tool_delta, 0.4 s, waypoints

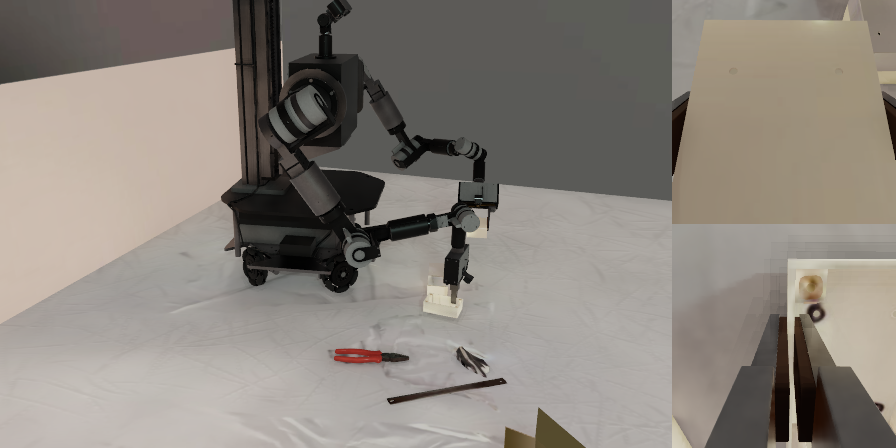R 373 908 1796, 0 100 0, -40 0 -92, 2. L 498 771 2092, -13 71 -70, -98 0 18, 67. Base. Camera 947, 0 34 94, 100 0 0

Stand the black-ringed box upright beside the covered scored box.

R501477412500500472498 L500500500500500500485 B500500500
